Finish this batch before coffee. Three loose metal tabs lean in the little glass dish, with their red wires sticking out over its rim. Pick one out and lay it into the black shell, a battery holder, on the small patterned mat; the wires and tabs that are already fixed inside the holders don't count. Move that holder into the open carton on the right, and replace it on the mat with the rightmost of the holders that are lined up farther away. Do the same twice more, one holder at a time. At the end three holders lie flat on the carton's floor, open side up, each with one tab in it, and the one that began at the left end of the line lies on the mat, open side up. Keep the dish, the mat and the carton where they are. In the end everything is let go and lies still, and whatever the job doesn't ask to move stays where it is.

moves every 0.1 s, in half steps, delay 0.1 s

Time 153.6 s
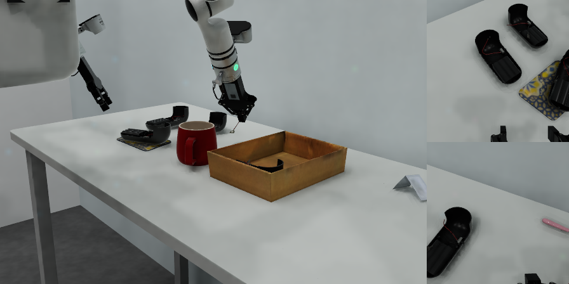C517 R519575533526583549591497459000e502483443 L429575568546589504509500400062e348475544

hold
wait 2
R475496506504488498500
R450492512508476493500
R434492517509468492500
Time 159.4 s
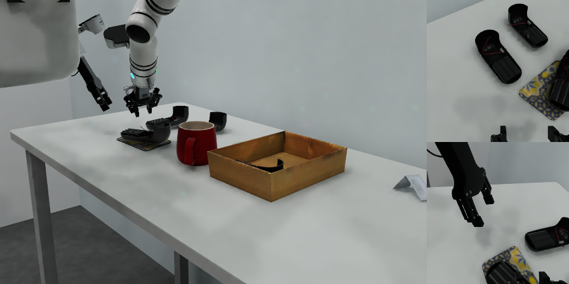C517 R457572544490572569594484531026e494486450 L429575568546589504509500400062e348475544

R523500477487532507500e496510495
R524500478485532506500e494510498
R518506473483532509500
R515504474483532509500
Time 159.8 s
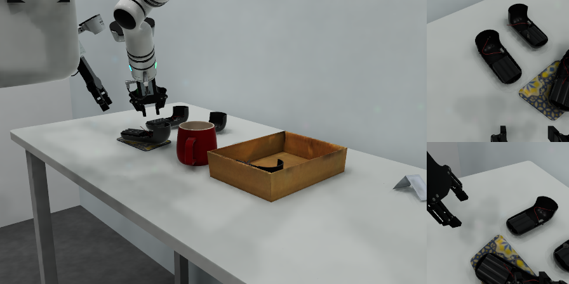C517 R463572540501578562599491509026e493486450 L429575568546589504509500400062e348475544

R514502475484532508500
R514502475485532509500
R513502477487528507500
R515502481488524506500e491480518
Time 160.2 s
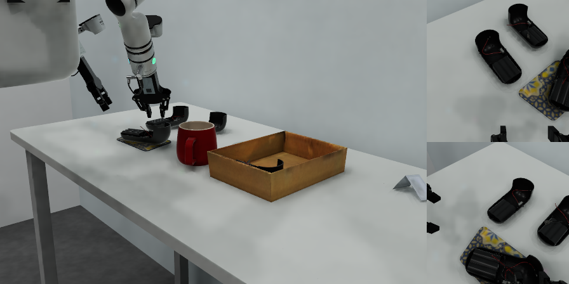C517 R467572535510585552599497487026e491485452 L429575568546589504509500400062e348475544

R508502486491520505500e491478518
R508498493493510502500
R511498493494510501500
R512498491495514504500
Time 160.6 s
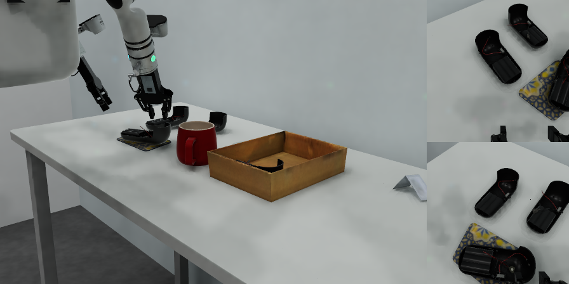C517 R469572533512588547597499477026e490482455 L429575568546589504509500400062e348475544

R511500489492516504500
R507502488492516504500
R502502491495510504500
R498502496e498484509
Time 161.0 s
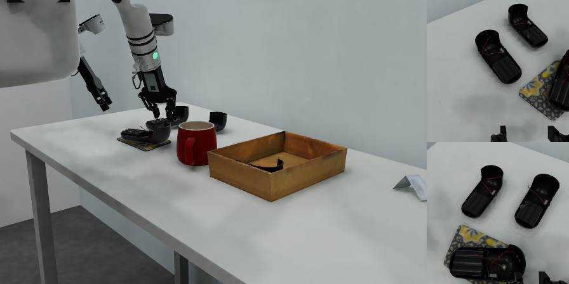C517 R471572531515590541594500467026e489481456 L429575568546589504509500400062e348475544

Re499486507
R502496504
hold
hold
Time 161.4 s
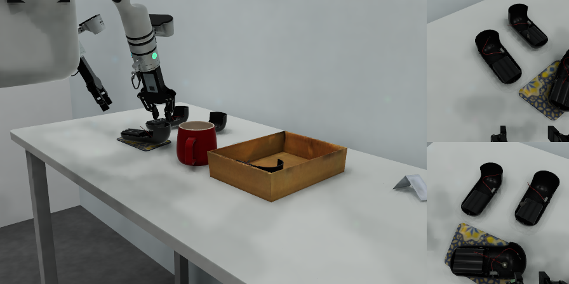C517 R470572531514590541594500467026e489480457 L429575568546589504509500400062e348475544

hold
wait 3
R506514512
R510526526
R502520517
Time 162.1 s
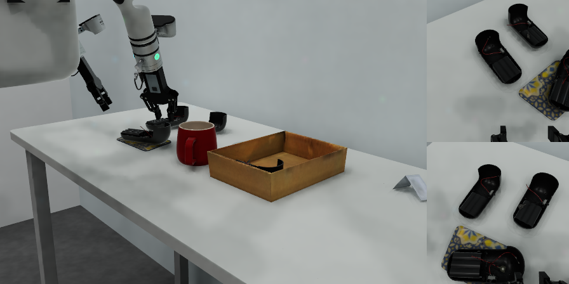C517 R473575534515590541594499466026e488480457 L429575568546589504509500400062e348475544

R492520514
R496524515
R496526512
R491516505e485494509
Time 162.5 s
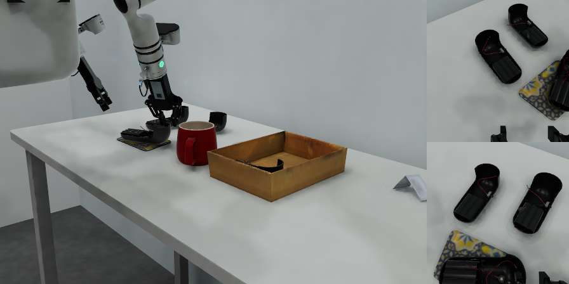C517 R474579537515590541594499466026e484482458 L429575568546589504509500400062e348475544

R491514505e487492510
R497510510
R499514507
R492514504
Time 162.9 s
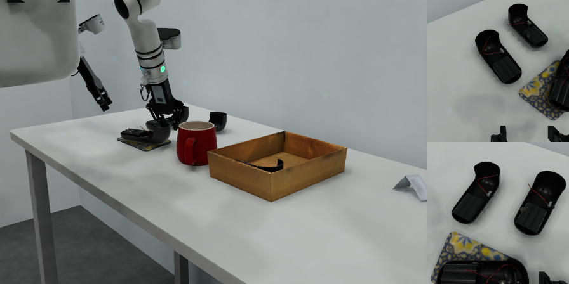C517 R474581538515590541594500466026e481482460 L429575568546589504509500400062e348475544

R492514504
R492514504
R493512502
R492506501
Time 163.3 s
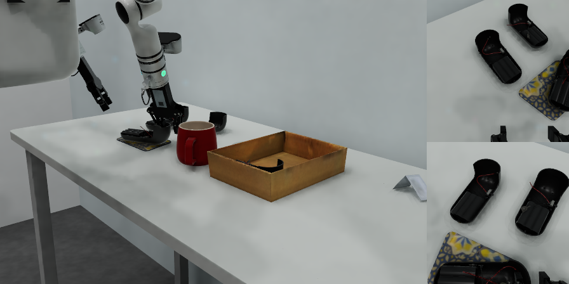C517 R475583539515590541594500466026e479483460 L429575568546589504509500400062e348475544

R492504501
R493502499
R493502499
R493502499
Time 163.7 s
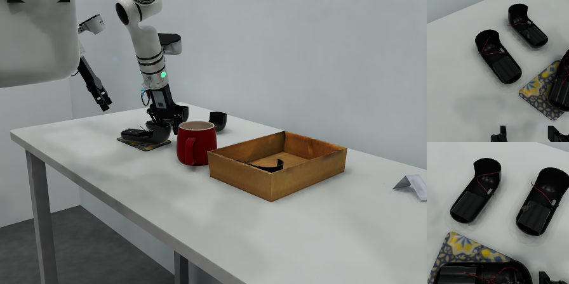C517 R474584539515590541594500467026e478484460 L429575568546589504509500400062e348475544

R496502499
R496500499
R496500499
hold
hold
